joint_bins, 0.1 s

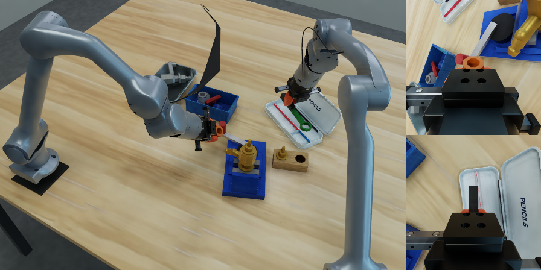R joints 27 133 -113 51 7 -19, 489 -134 90, 22 25 -94, 73 -69 -1, 14. L joints -73 116 -69 17 38 3, 269 9 104, 68 -17 -71, -70 -43 -57, 30. Camera -380 -279 863, 61 30 -74, 45 -89 0

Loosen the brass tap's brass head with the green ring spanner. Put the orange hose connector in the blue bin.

137 117 136 131 119 148 0 138 125 131 119 126 116 0
